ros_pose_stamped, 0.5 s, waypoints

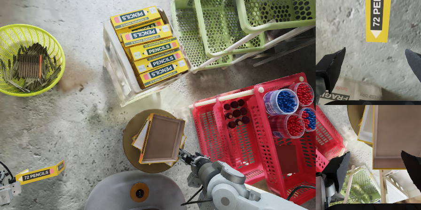R 335 -143 543, 23 -12 -97, 28 96 -5, 68. L 219 559 266, 0 0 -100, -99 -16 0, 78. Camera 442 191 1253, 11 -29 -95, -3 -96 28
right_pose: {position: {x: 0.3352, y: -0.1430, z: 0.5430}, orientation: {x: 0.139, y: 0.982, z: -0.042, w: 0.121}}
right_gripper: {position: 0.0676}
left_pose: {position: {x: 0.2186, y: 0.5586, z: 0.2660}, orientation: {x: -0.763, y: 0.646, z: -0.001, w: 0.001}}
left_gripper: {position: 0.0779}

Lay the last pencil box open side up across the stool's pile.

right_pose: {position: {x: 0.3365, y: -0.1415, z: 0.6791}, orientation: {x: 0.137, y: 0.980, z: -0.032, w: 0.141}}
right_gripper: {position: 0.0681}
left_pose: {position: {x: 0.2187, y: 0.5585, z: 0.2661}, orientation: {x: -0.763, y: 0.647, z: -0.002, w: 0.001}}
left_gripper: {position: 0.0785}
